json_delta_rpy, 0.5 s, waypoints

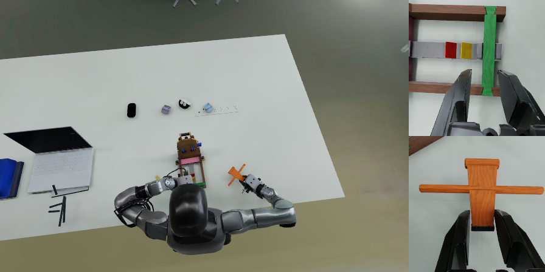R 188 -243 49, 57 57 -59, 73 -69 5, 25. L 180 45 57, 7 -52 -85, -99 -10 -2, 28. Camera 24 -35 1083, 38 -3 -93, -7 -100 0

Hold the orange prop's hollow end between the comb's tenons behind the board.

{"right": {"position": {"x": 81.5, "y": 102.2, "z": 36.1}, "rotation": {"roll": 12.8, "pitch": -15.0, "yaw": -19.8}, "grip": 0.00}, "left": {"position": {"x": 56.8, "y": -29.6, "z": 46.1}, "rotation": {"roll": -13.5, "pitch": -21.5, "yaw": 4.6}, "grip": 0.36}}
